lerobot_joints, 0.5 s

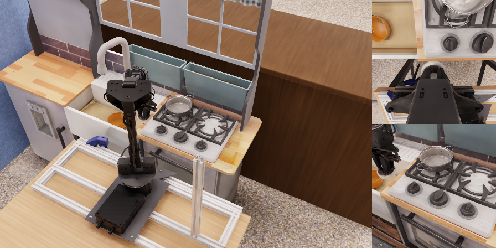R joints 29 -6 36 -1 61 28, 213 107 98, -2 -1 -100, -3 -100 1, 12. Camera -512 -405 905, 64 31 -70, 45 -89 1
{"j1.pos": 28.7, "j2.pos": -6.5, "j3.pos": 35.6, "j4.pos": -1.2, "j5.pos": 61.1, "j6.pos": 28.3, "grip.pos": 22}

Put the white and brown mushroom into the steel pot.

{"j1.pos": 28.7, "j2.pos": -7.2, "j3.pos": 35.3, "j4.pos": -1.4, "j5.pos": 61.3, "j6.pos": 28.1, "grip.pos": 0}
